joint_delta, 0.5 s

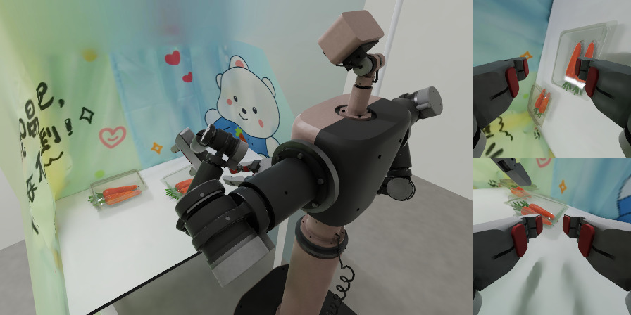R joints -127 114 67 -106 17 15 -62, 468 15 93, 84 40 -37, 46 -88 12, 49. L joints -117 -104 153 -113 21 106 26, 578 162 176, 73 -15 -67, -69 -19 -70, 106. Camera -238 556 795, 63 -53 -56, -64 -77 0

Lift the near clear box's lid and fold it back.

R500500500500500500500504 L469500438556453446514499
